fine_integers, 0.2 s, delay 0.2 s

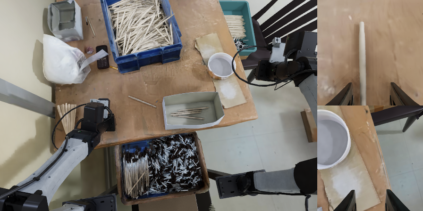R 406 -418 167, 44 -11 -89, -26 -97 -1, 32. L 353 210 16, 49 -8 -87, -13 -99 2, 40. Camera 150 12 760, 29 -4 -96, -15 -99 0
40644,-41816,16672,29765,-3907,7179,3157,35284,21007,1594,29820,-1828,7857,3961

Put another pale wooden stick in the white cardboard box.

40644,-41810,16665,29780,-3896,7151,3152,34897,21802,1368,30064,-1541,7899,3978
